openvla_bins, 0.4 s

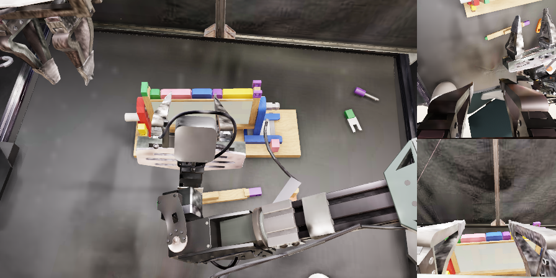R -24 -60 561, 0 -87 49, 100 4 5, 63. L -166 -78 434, 19 66 73, 96 5 -29, 35. Camera 699, -1 -43 -90

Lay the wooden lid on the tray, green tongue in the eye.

162 112 102 109 116 135 227 144 146 152 145 151 155 121
